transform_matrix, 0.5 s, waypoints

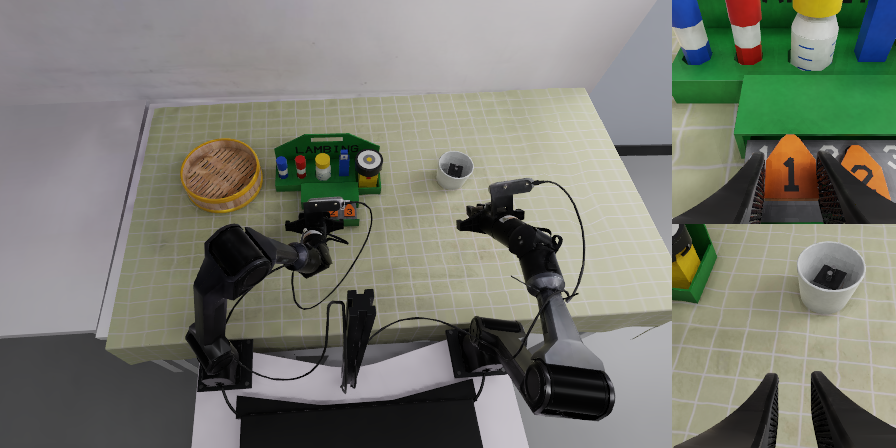R 269 -293 190, 74 12 -67, 16 -99 -1, 17. L 357 76 64, 87 -1 -50, -1 -100 0, 27. Camera -196 48 991, 48 -2 -88, -5 -100 0
right matrix: 0.658 0.157 0.737 0.269 0.100 -0.988 0.120 -0.293 0.747 -0.005 -0.665 0.190; gripper: 0.017
left matrix: 0.498 -0.015 0.867 0.357 -0.011 -1.000 -0.010 0.076 0.867 -0.005 -0.498 0.064; gripper: 0.027

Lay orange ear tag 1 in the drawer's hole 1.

right matrix: 0.658 0.155 0.737 0.269 0.098 -0.988 0.121 -0.293 0.747 -0.008 -0.665 0.190
left matrix: 0.495 -0.012 0.869 0.363 -0.006 -1.000 -0.011 0.077 0.869 0.000 -0.495 0.064; gripper: 0.000
